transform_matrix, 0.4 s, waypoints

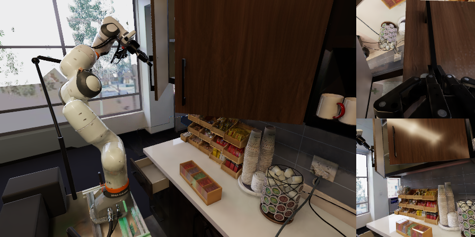R 328 277 822, 60 -37 -71, 53 85 1, 10. Camera -129 -869 929, 46 81 -36, 87 -50 0
matrix: -0.597 0.534 0.599 0.328 0.387 0.845 -0.368 0.277 -0.703 0.013 -0.711 0.822; gripper: 0.010

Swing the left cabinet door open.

matrix: -0.578 0.574 0.580 0.318 0.402 0.819 -0.410 0.283 -0.710 -0.004 -0.704 0.821; gripper: 0.000
